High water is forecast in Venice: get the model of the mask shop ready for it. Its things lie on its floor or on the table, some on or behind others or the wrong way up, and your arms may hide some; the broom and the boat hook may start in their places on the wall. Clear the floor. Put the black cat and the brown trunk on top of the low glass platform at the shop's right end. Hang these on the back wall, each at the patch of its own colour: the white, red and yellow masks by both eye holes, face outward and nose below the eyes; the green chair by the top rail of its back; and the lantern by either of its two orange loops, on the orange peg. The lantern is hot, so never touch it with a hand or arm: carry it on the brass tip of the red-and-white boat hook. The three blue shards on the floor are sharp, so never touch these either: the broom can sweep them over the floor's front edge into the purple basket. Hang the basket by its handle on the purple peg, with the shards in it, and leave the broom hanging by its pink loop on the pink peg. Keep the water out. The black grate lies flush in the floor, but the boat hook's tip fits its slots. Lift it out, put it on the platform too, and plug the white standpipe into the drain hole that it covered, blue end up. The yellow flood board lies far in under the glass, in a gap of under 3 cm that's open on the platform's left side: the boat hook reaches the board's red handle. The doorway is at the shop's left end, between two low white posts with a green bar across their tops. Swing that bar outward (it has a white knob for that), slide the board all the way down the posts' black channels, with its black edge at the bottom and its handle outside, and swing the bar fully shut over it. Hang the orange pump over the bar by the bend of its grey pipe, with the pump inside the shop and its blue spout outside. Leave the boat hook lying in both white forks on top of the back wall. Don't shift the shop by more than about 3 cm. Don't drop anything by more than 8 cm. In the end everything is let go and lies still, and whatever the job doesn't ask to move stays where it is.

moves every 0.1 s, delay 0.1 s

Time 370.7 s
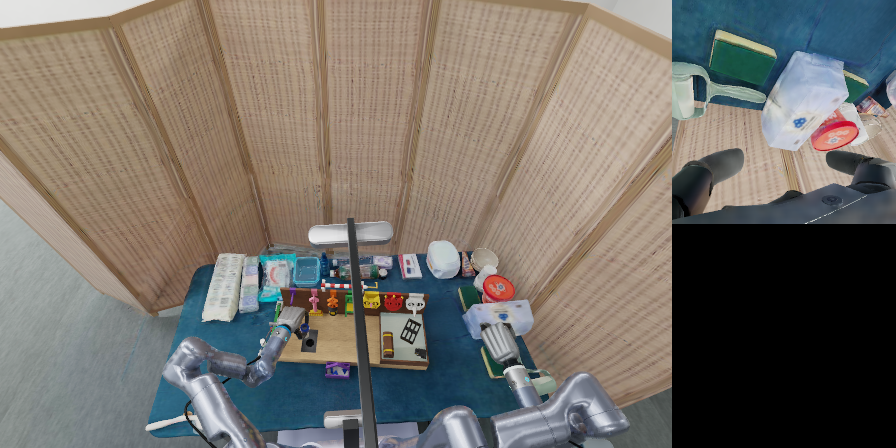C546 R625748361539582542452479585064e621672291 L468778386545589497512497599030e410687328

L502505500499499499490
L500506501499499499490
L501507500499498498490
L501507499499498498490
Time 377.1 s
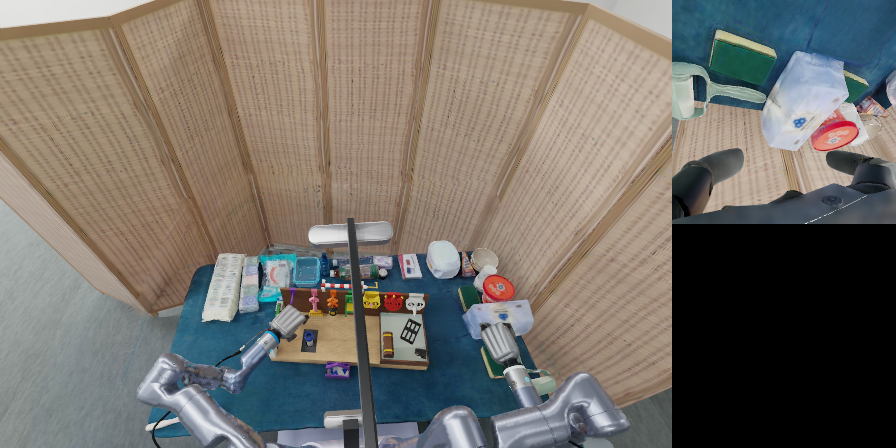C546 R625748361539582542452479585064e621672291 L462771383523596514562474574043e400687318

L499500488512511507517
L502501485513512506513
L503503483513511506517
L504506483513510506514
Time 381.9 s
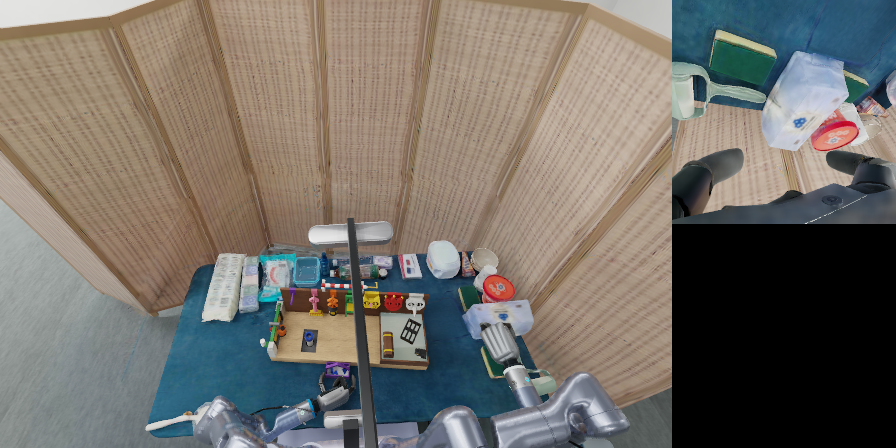C546 R625748361539582542452479585065e621672291 L496805354507550586600501491095e418736309

L500500503
hold
hold
hold
L499500501500499500460
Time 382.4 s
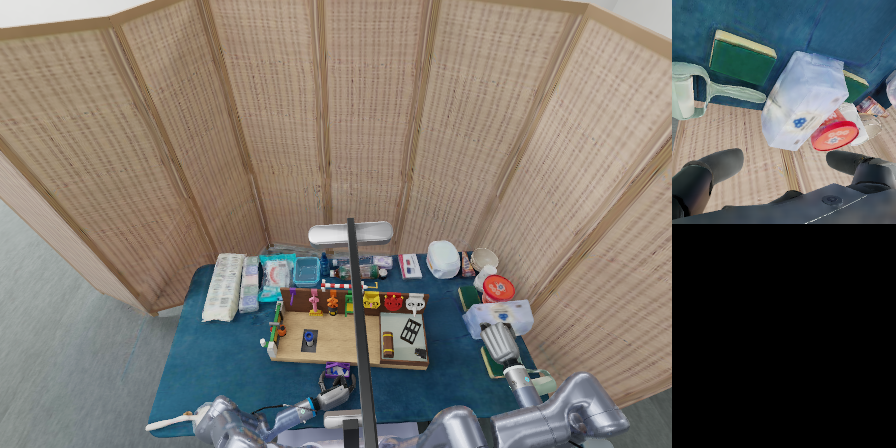C546 R625748361539582542452479585065e621672291 L496805355507550586600501491095e419736309

L499500500500500500460
L500500500500500500460
L500500500500500500460
L500500499500500500460
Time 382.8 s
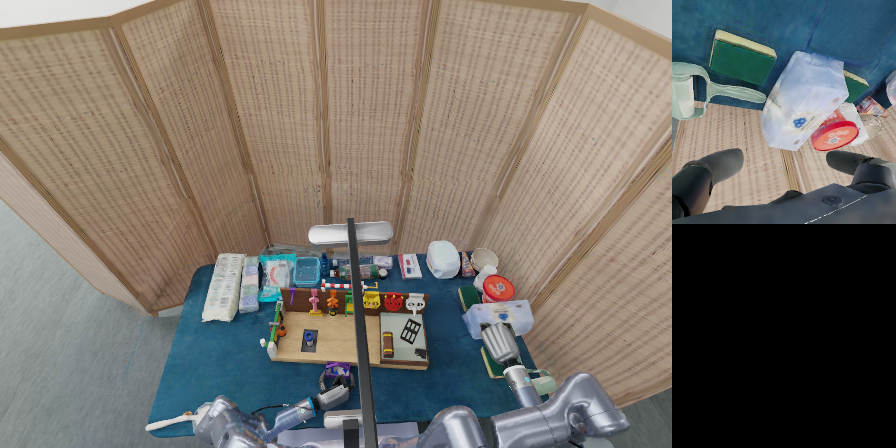C546 R625748361539582542452479585065e621672291 L496805355506550586600501492084e419736309

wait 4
L500494498
L501488497
L501482493
L502478490
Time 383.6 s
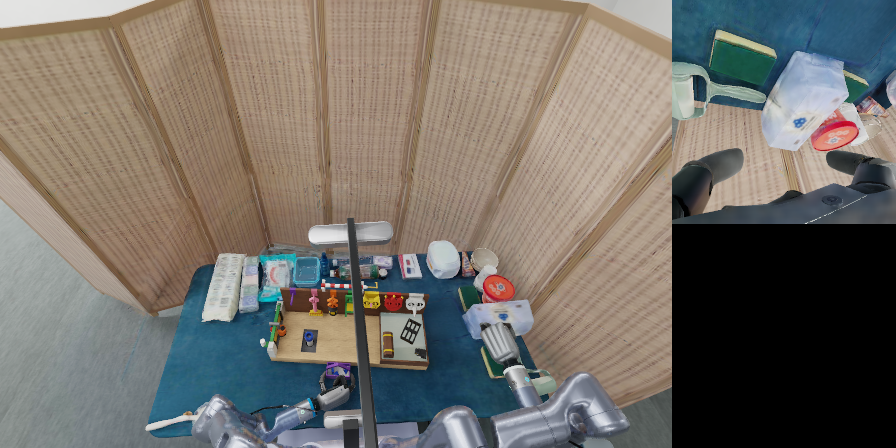C546 R625748361539582542452479585065e621672291 L496802353506550586600502492084e416734309

L500475494499499499490
L497473501499498498490
L490469516499495497490
L486466527499492496490
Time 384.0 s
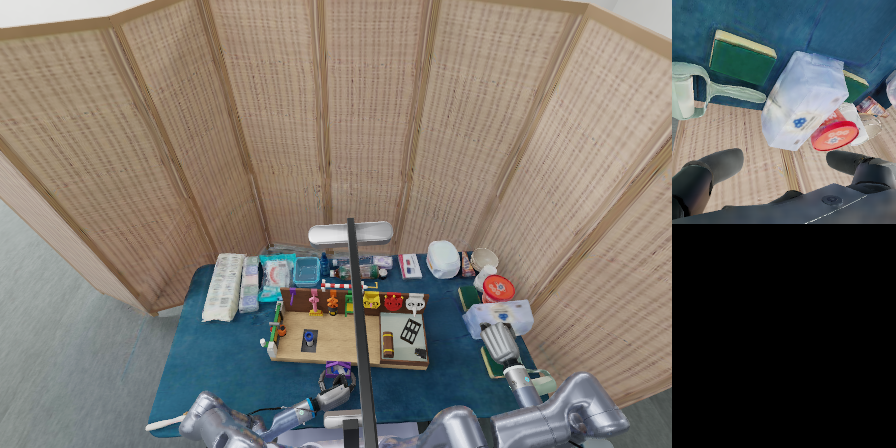C546 R625748361539582542452479585065e621672291 L495792352505551586600500494084e410728310

L480465535500492496490
L477467537500492496490
L476475535501493498490
L479481529500496498490
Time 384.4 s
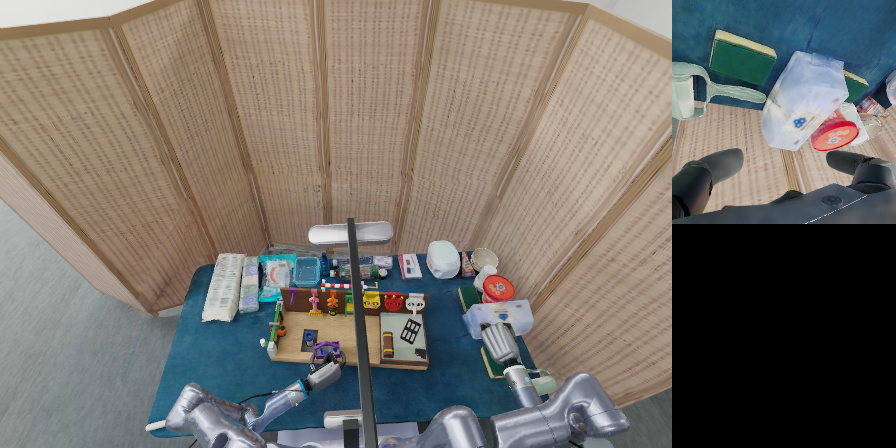C546 R625748361539582542452479585065e621672291 L486779365498551586600495505084e404718312

L480485526500496499490
L477487528501496501490e493484502
L475491527
L474492527502498502490
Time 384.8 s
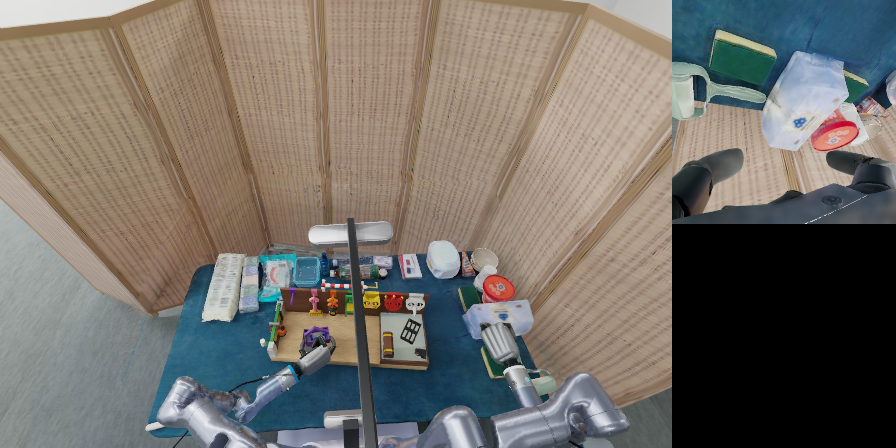C546 R625748361539582542452479585065e621672291 L477774375495553585599493510084e402711314

L473494527502498503490
L473497525501499503490
L473498524502499504490
L483499514502500503490
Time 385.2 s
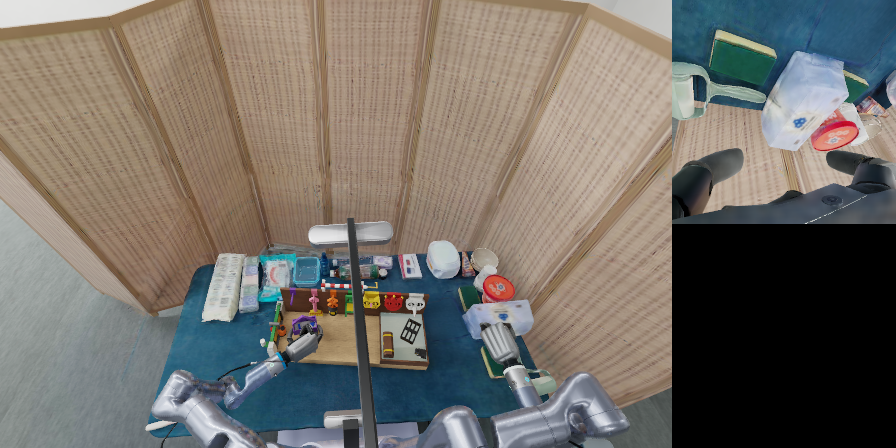C546 R625748361539582542452479585065e621672291 L466772385491552585599496513084e401706316

L487501512
L486503513501501502490
L485502514501500503490
L489501511
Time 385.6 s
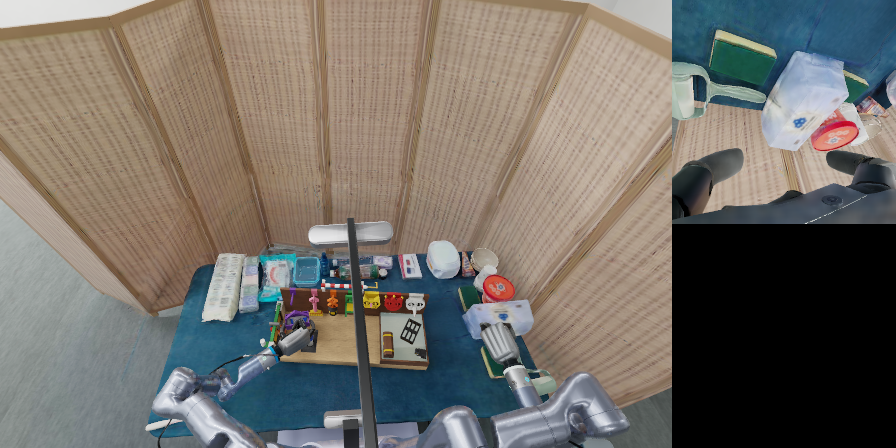C546 R625748361539582542452479585065e621672291 L460773390490551585599499513084e401705317

L492500508501500502490
L494501507
L496501507
L496500507
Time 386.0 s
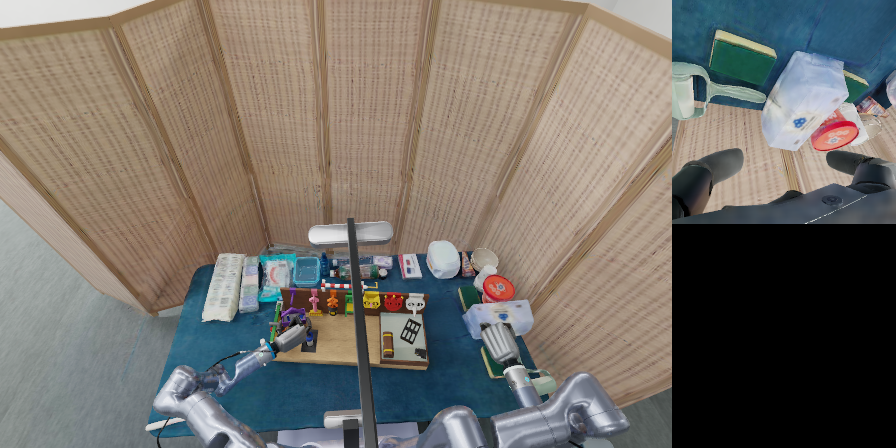C546 R625748361539582542452479585065e621672291 L456774393489551585599500513084e402704318

L497500507
L497501507
L497501506
L498500504
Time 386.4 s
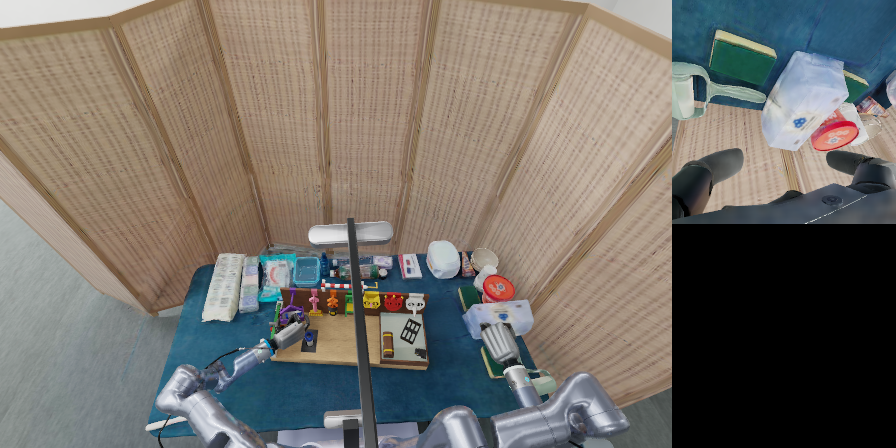C546 R625748361539582542452479585065e621672291 L455774395489551585599500513084e403705319

hold
hold
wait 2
L501500505501500501490
L502500509502500501490
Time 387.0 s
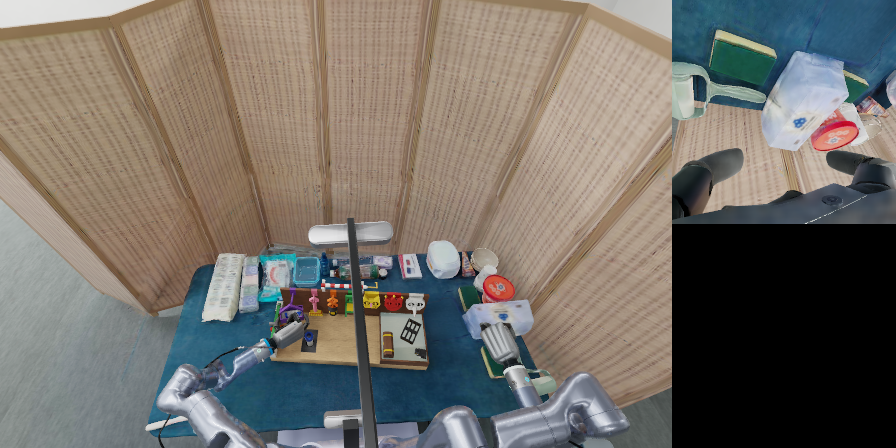C546 R625748361539582542452479585065e621672291 L454774396489550586599501513084e403706319

L502500512
L501499513
L500498509
L501499508
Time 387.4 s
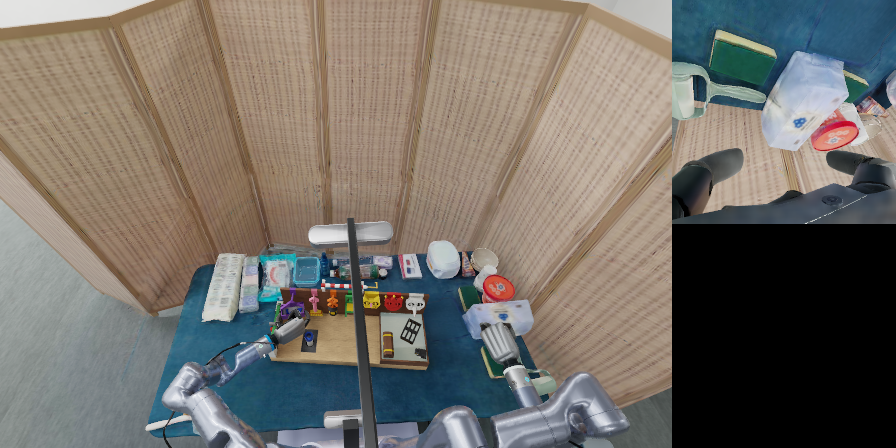C546 R625748361539582542452479585065e621672291 L455774400488549586599502513084e405707321

L501500508
L501499508
L500502505
L500504502
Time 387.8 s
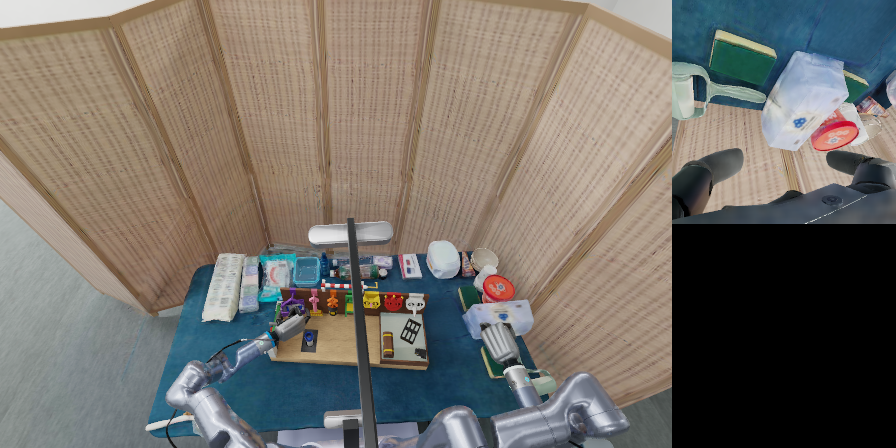C546 R625748361539582542452479585065e621672291 L455774403488549586599502513084e407708322

L500506500
L499506500
L499504500
L499502500
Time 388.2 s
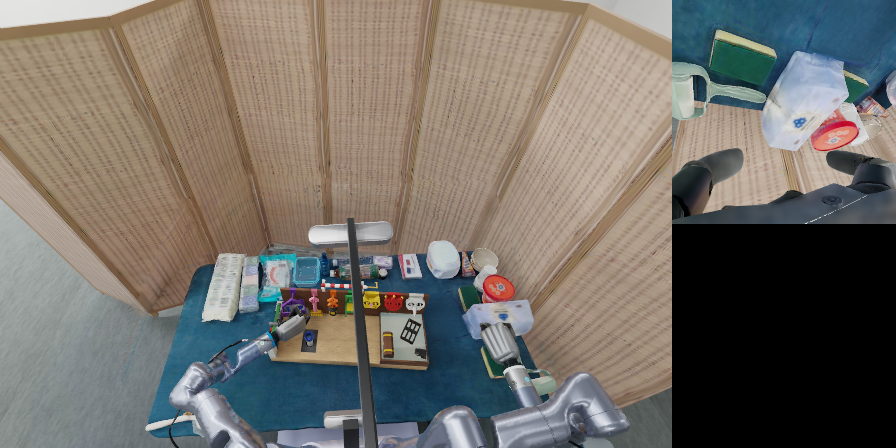C546 R625748361539582542452479585065e621672291 L455776404488549587599501513084e408710322

hold
hold
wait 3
L500501499500500500517
L500501499500500500517
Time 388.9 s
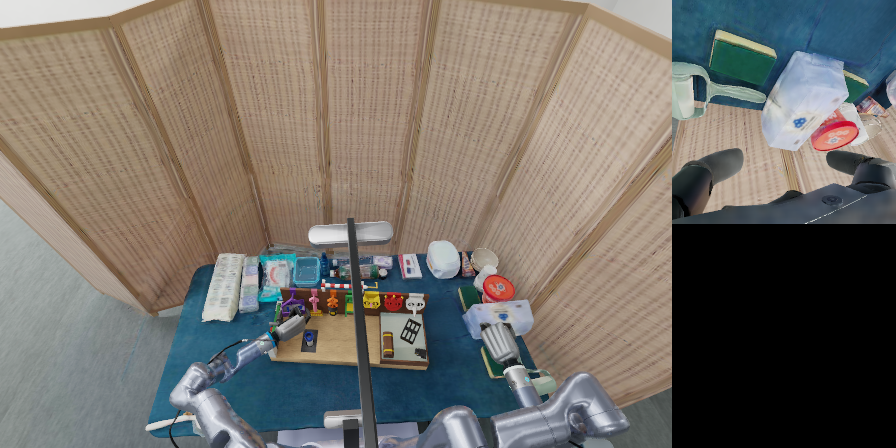C546 R625748361539582542452479585065e621672291 L455776404488549587599501513084e408710322

L501501499500500500513
L500500500500500500505
hold
hold
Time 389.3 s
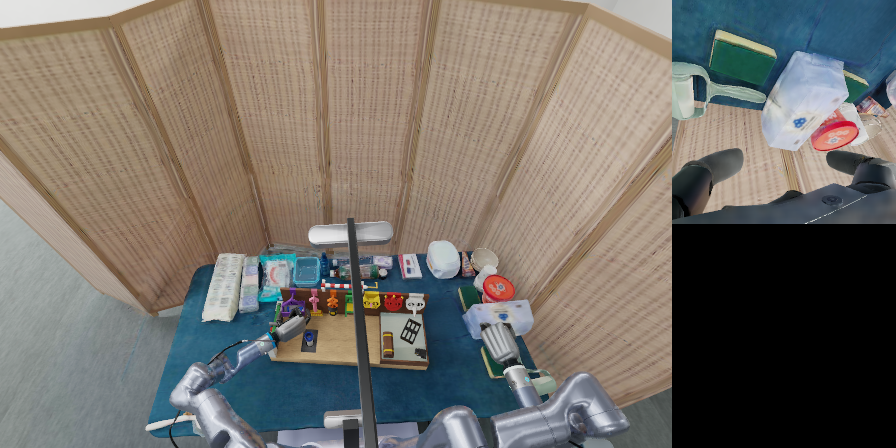C546 R625748361539582542452479585065e621672291 L455777403488549586599501513089e408710322

hold
L501494492
L502489483
L500486477498497497500
L497486475497495495500
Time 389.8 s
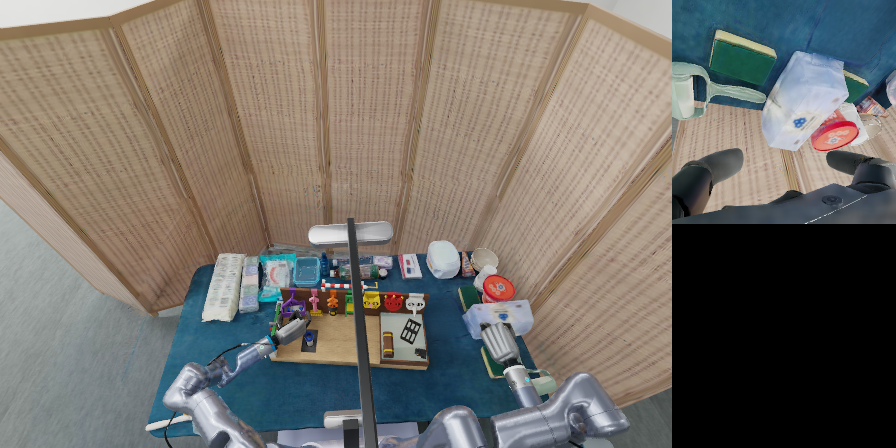C546 R625748361539582542452479585065e621672291 L456774399488549587599501513089e405707320

L487486476496492493500
L478486479496489492500
L481490485497492493500
L480491487497493493500
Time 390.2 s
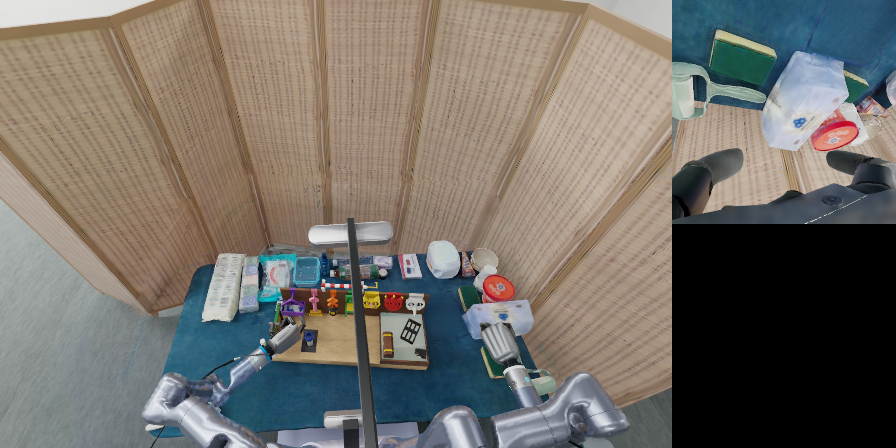C546 R625748361539582542452479585065e621672291 L450769389483554583597493524089e397702312

L473489488496490493500
L472490488496490493500
L472490488497491492500
L469490488497490492500
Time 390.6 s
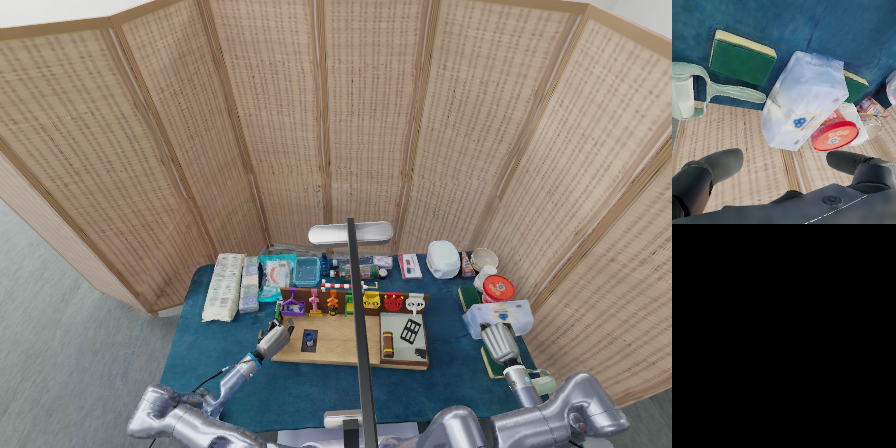C546 R625748361539582542452479585065e621672291 L440765383479560577592485537089e393699305

L469491489497491493500
L470491488497491493500
L468491488496490493500
L470491488496491493500
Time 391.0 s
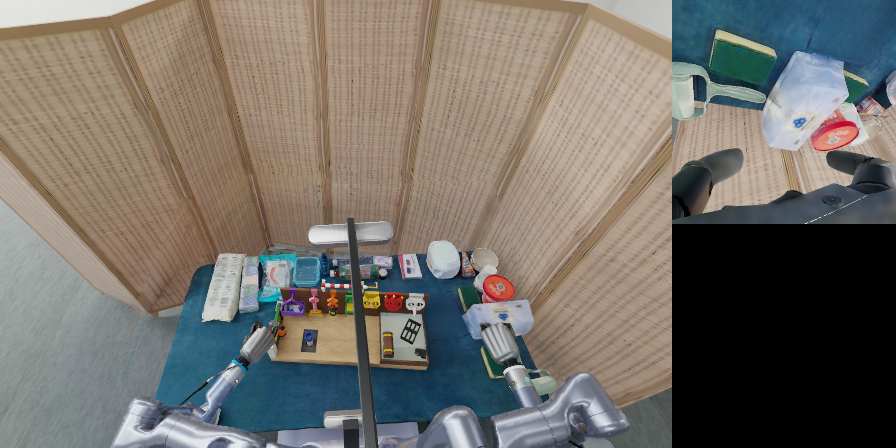C546 R625748361539582542452479585065e621672291 L428762378476566572584477550089e389695298

L469490488497491493500
L468490487497490493500
L470491488497490494500
L472491487496490493500
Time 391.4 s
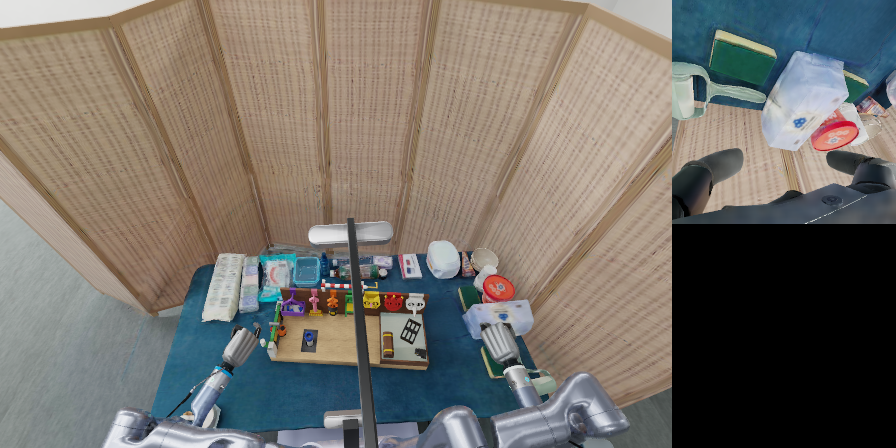C546 R625748361539582542452479585065e621672291 L415758372474571565573471562089e387690291

L470490485496490492500
L472491487497491493500
L472491487497491494500
L471489485496490493500
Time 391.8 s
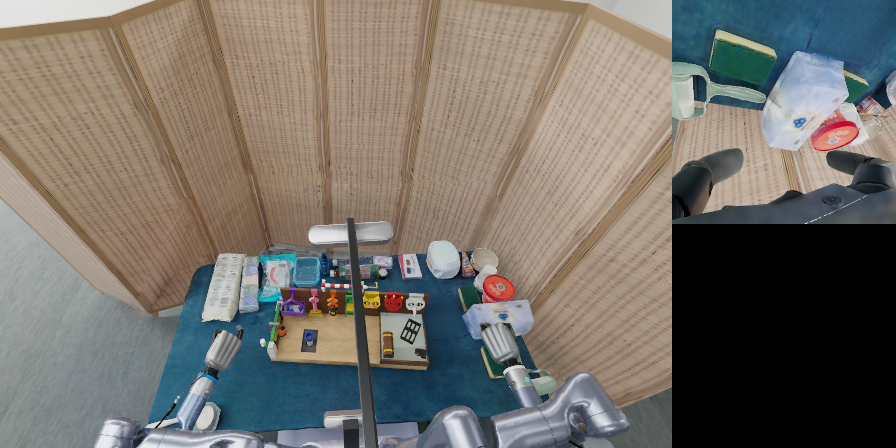C546 R625748361539582542452479585065e621672291 L404754366474578557560466573089e386684286

L473490487497491494500
L478492489498493495500
L481494490498494496500
L484494492498495497500
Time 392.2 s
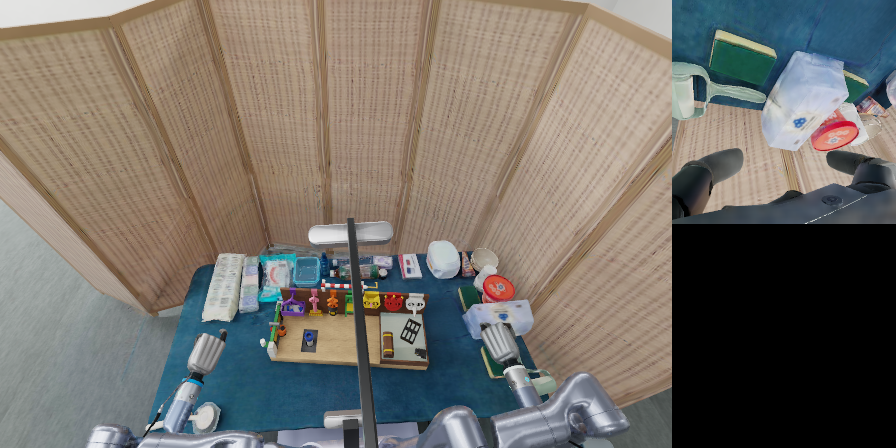C546 R625748361539582542452479585065e621672291 L394751361475582551548464580089e387678282

L487495493498496497500
L491496496499497498500
L493497497499498499500
L494498497499498498500
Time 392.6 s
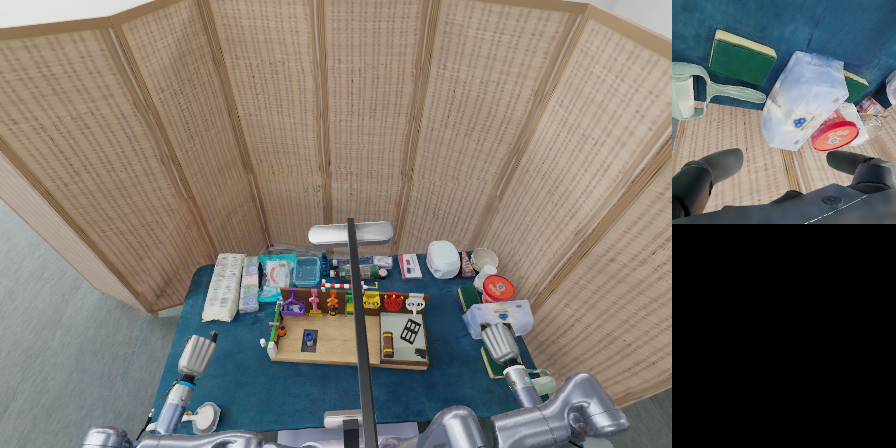C546 R625748361539582542452479585065e621672291 L390749358476584548542464583089e387675281

L493498496
L494498496500498499500
L493497497499498499500
L493497497
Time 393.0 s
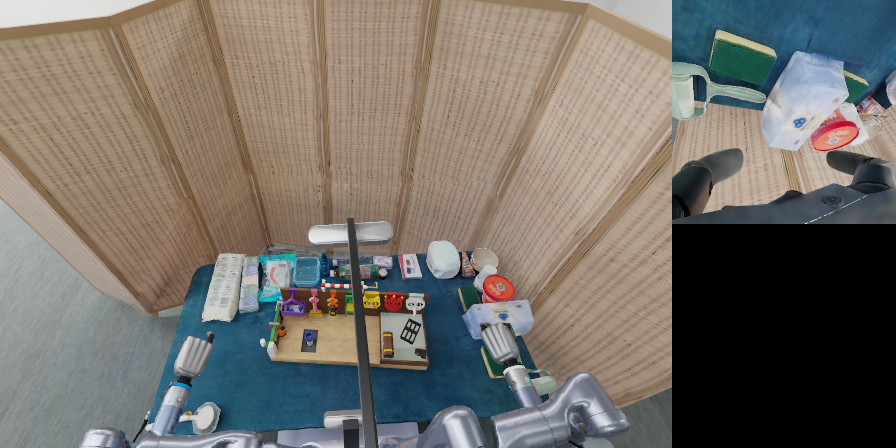C546 R625748361539582542452479585065e621672291 L387748357476585547539464585089e388674280

L495498498
L497500499
hold
hold
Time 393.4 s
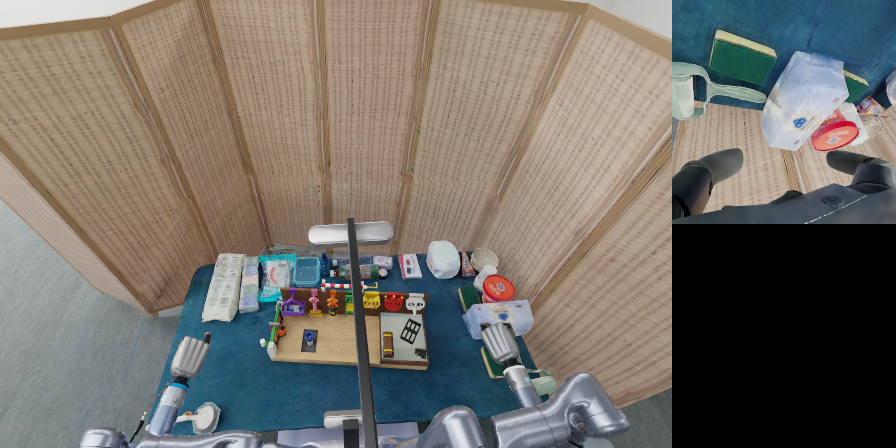C546 R625748361539582542452479585065e621672291 L386748356477585546538464585089e388672280

hold
R490500505501497497500
R481500510503494494500
R470502515505491493500
R468502516505489492500
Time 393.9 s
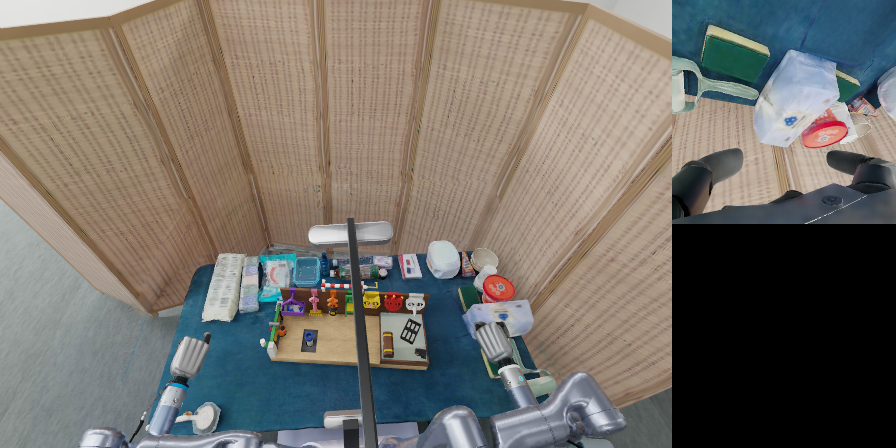C546 R620748363542578547446480582065e621674292 L386748356476585546539464585089e388672280

R477502512503492495500
R478502512504493494500
R472504515505490491500
R474504512504491494500
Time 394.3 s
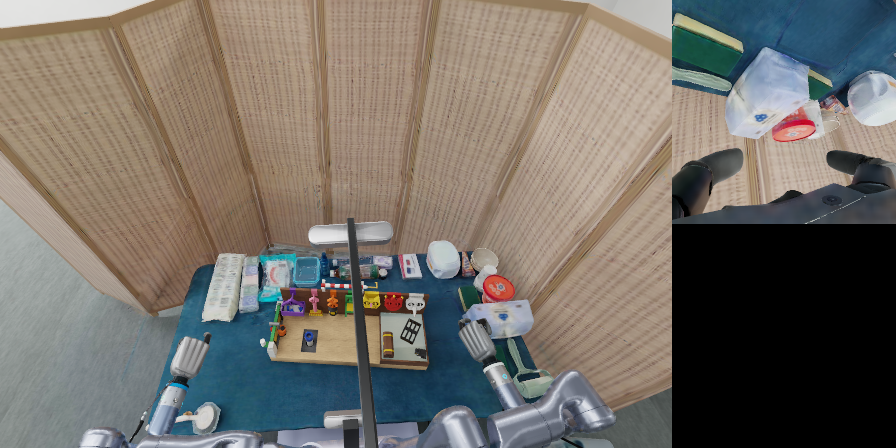C546 R610749368544570557434482573065e622680295 L386748356476585546539464585089e388672280

R476505512504492493500
R471507515505490491500
R474506513504491494500
R475507512504492493500
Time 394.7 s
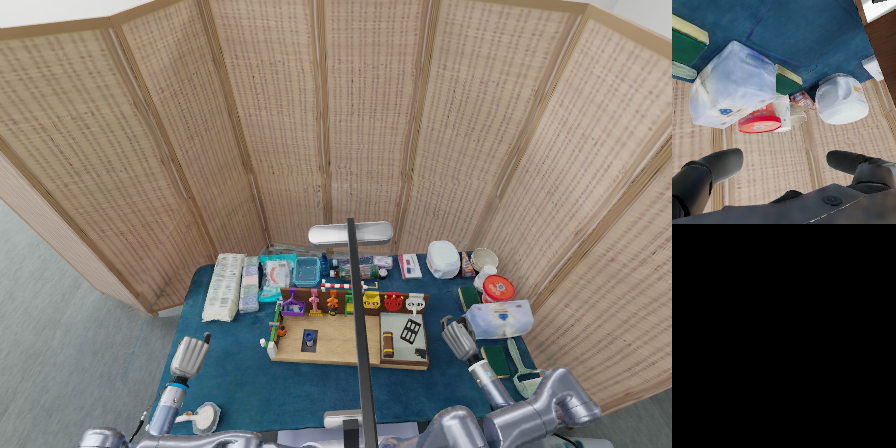C546 R599751373543561567424485563065e621687299 L386748356476585546539464585089e388672280

R471508514505490491500
R472508511503491493500
R473508511504491493506
R470509513505490492506
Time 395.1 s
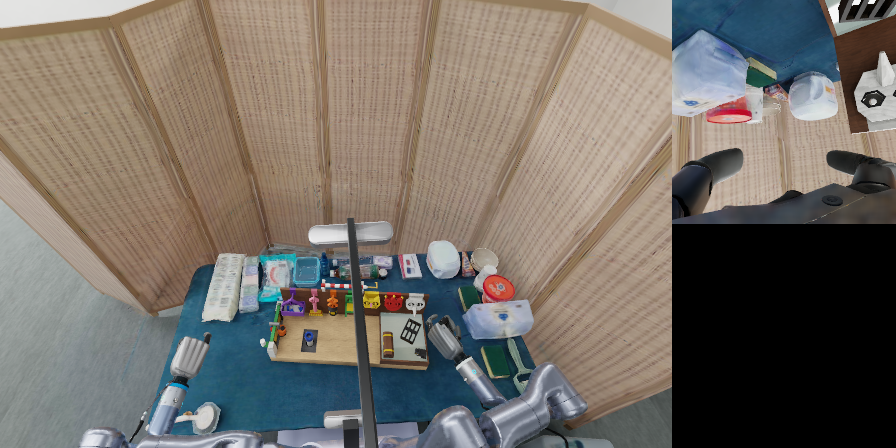C546 R588754378540552576415490552065e619693304 L386748356476585546539464585089e388672280

R472509511504491492500
R472509511504491493500
R469511512505490492500
R471510510504491492500
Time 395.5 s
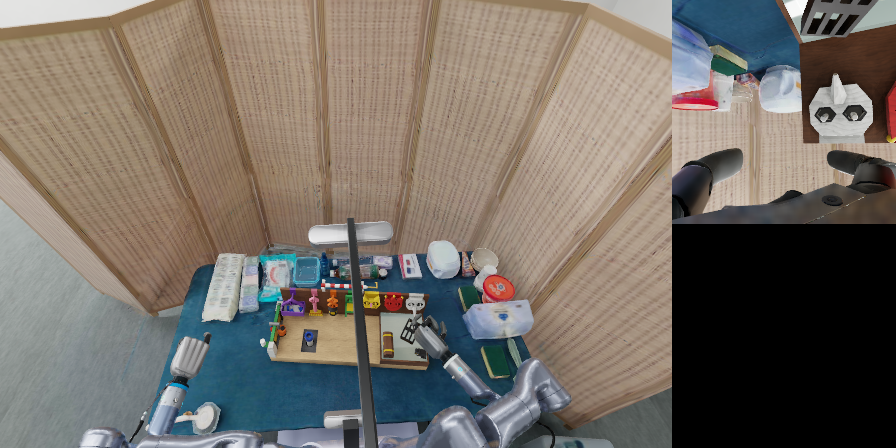C546 R577758382535542584408497540066e616699309 L386748356476585546539464585089e388672280

R471511510504491492505
R469511511505490492505
R471511509504491493500
R472511510504491492500
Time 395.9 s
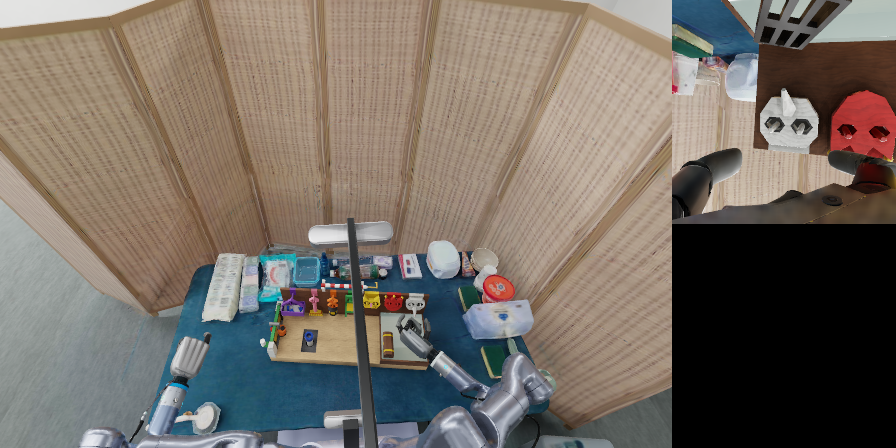C546 R565762386528532591404506527067e612705314 L386748356476585546539464585090e388672280

R473511511505491492500
R476510509504492493500
R487505505502495496500
R490504506502496496500
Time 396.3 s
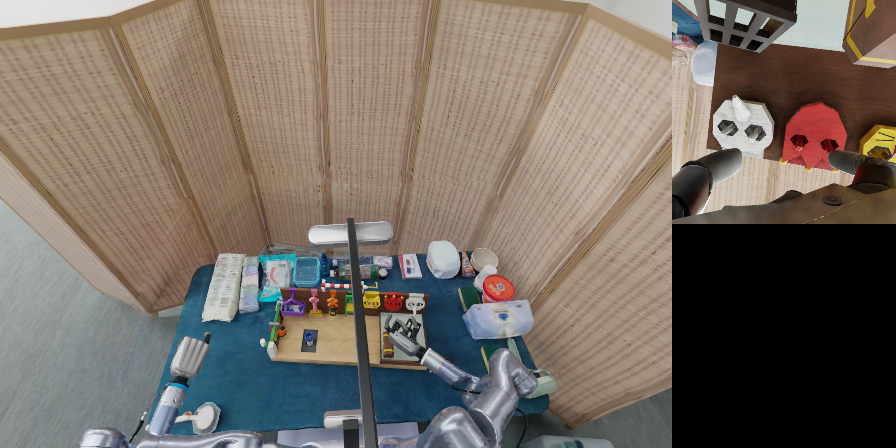C546 R555766389520524595402514517067e607708319 L386748356476585546539464585090e388672280

R490506508503495495500
R489506507503494495500
R491505506502496496500
R493503504501497498500
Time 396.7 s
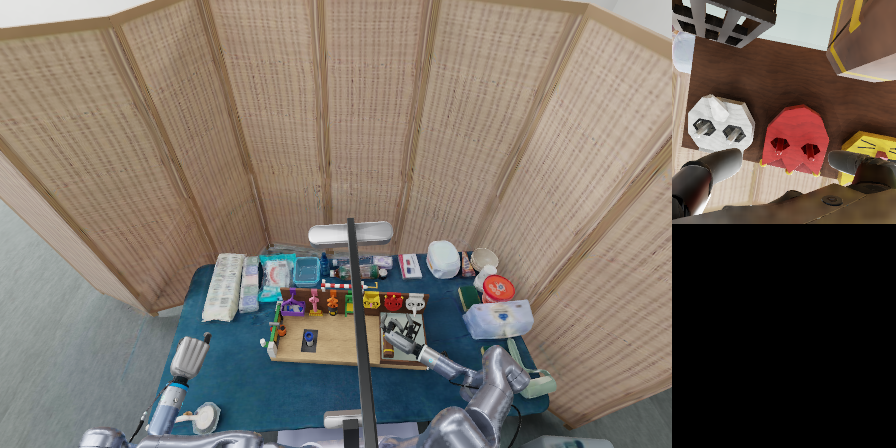C546 R551768392515519597403519512067e604710322 L386748356476585546539464585090e388672280

R496503504501497498500
R498502506501497498500
R498502507501497498500
R498501507502497498500
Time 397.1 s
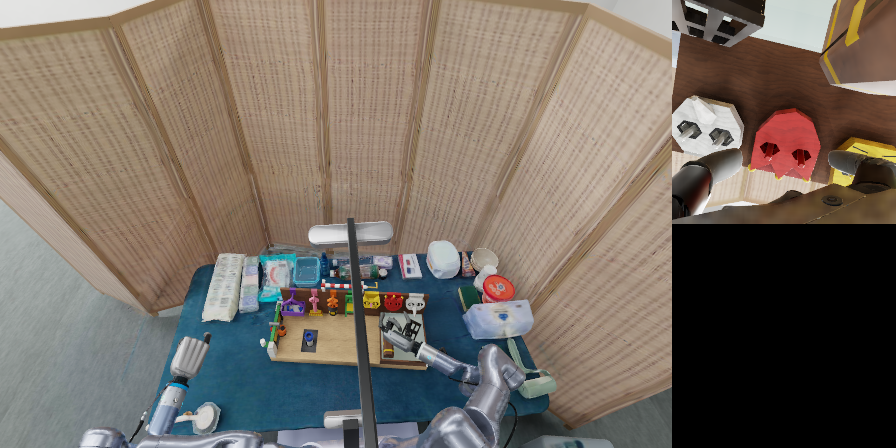C546 R550769394513518598403522509067e603711323 L386748356476585546539464585090e388672280

R498502505501498498500
R498501502
hold
hold
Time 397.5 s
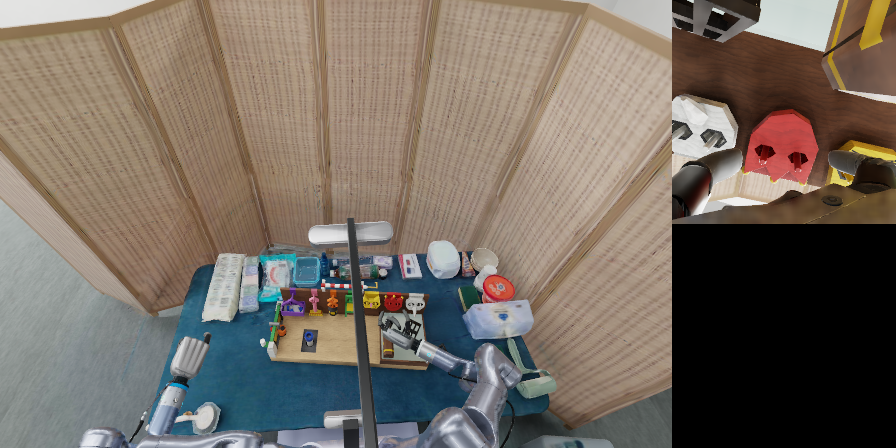C546 R549770396511516598403524507067e601711324 L386748356476585546539464585090e388672280

hold
R500501505
R501502510
R501502511
R500500508
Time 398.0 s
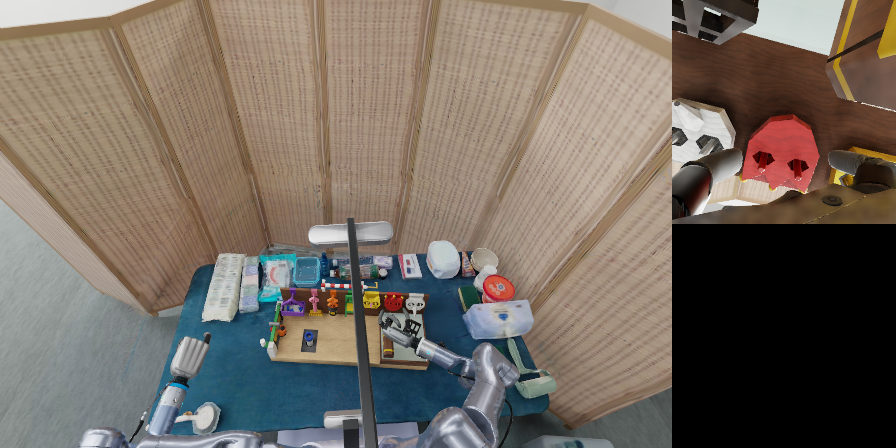C546 R550771398510517598403524506067e600712325 L386748356476585546539464585090e388672280

R500499507
R500500507
R500500507
R500500505
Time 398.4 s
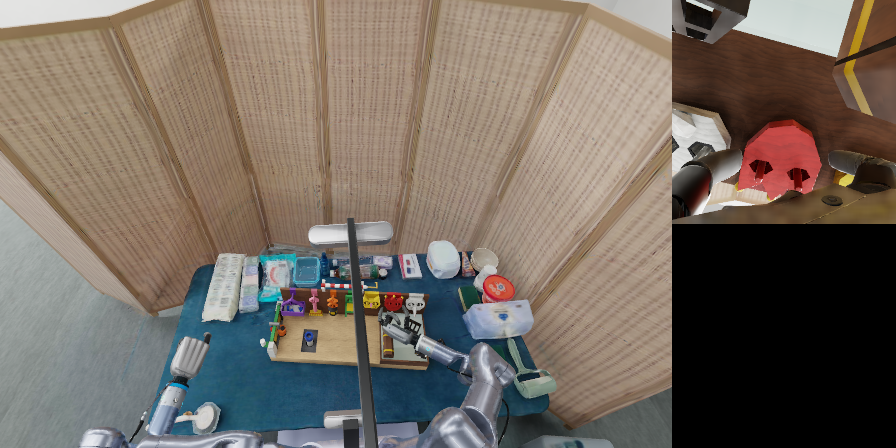C546 R550771401510517598403524506067e598714325 L386748356476585546539464585090e388672280

R500499504
R500500504
R500499503
hold
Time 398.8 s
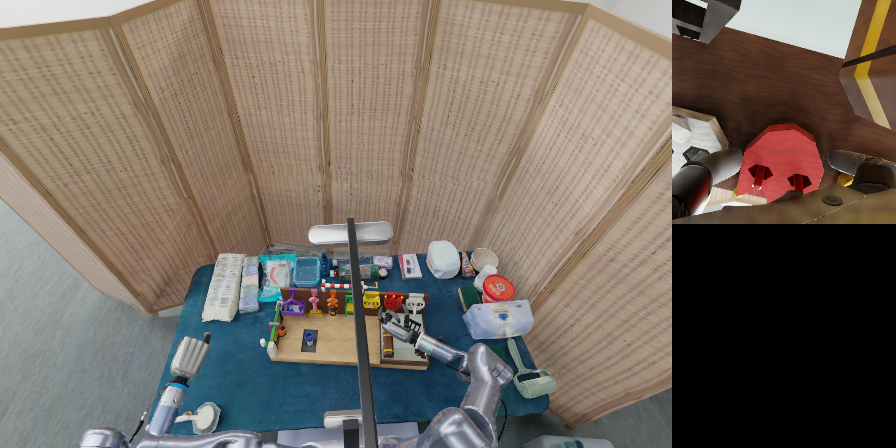C546 R550771403510517598403524506067e598714326 L386748356476585546539464585090e388672280

hold
hold
R499499500501500500460
R499499500500500500460
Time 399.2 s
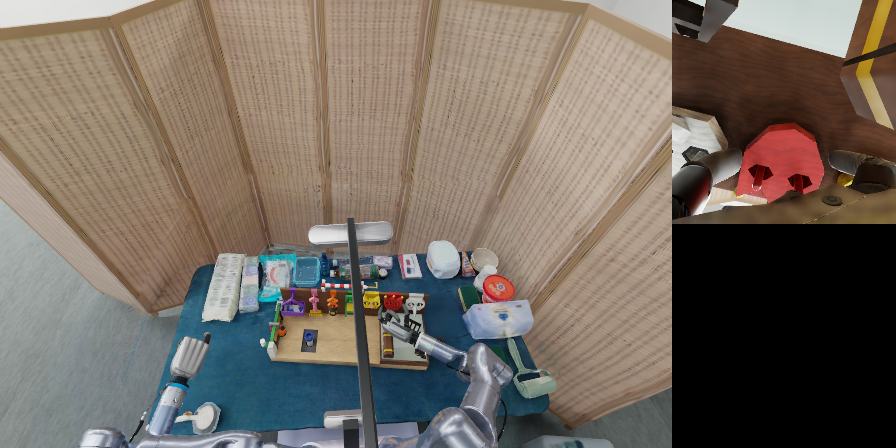C546 R550771403510516598403524506064e597715326 L386748356476585546539464585090e388672280

R500500500500500500460
R500500500500500500460
R500500500500500500460
hold
